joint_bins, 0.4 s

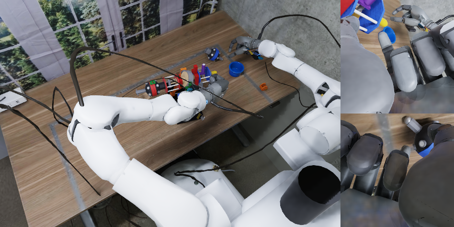R joints -52 -64 -10 -85 2 -15 17, 604 -497 88, 22 33 -92, -70 70 9, 33, tips -60 -132 236, -57 -175 237, -24 -130 145, -1 -129 144, 15 -131 138. L joints -52 25 129 -125 86 9 -13, 435 -183 249, 90 -28 -35, -29 -96 3, 32, tips -56 148 222, -56 189 221, -26 152 124, -7 162 127, 13 158 114. Camera -15 290 1093, 42 -27 -87, -54 -84 0

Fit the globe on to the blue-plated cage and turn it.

158 152 99 177 102 163 112 96 128 128 128 128 128 128 128 128 128 128 128 128 128 128 128 128 128 128 128 128 128 128 92 128 128 128 128 128 128 128 128 128 128 128 128 128 128 128
